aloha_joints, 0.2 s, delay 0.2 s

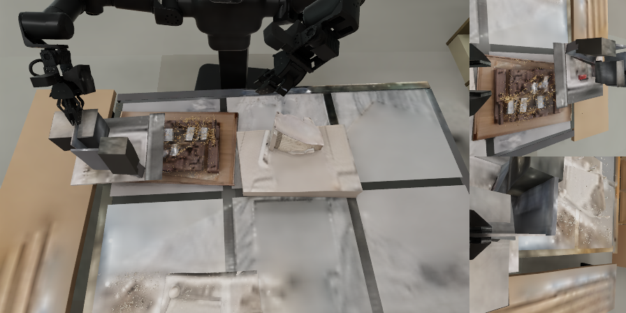R joints 11 -99 -25 -87 -97 60 4, 507 -538 465, 70 5 -71, 7 -100 0, 3. L joints 46 144 68 -77 74 38 -76, 489 95 614, -1 -65 -76, -100 1 0, 26. Camera 1012 13 1256, -42 0 -91, 1 100 0
[0.795, 2.521, 1.181, -1.346, 1.288, 0.666, -1.324, 0.25, 0.194, -1.736, -0.437, -1.527, -1.689, 1.054, 0.077, 0.03]

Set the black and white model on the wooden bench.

[0.795, 2.521, 1.181, -1.346, 1.288, 0.666, -1.324, 0.26, 0.020, -1.538, -0.500, -1.384, -1.684, 1.259, -0.273, 0.00]
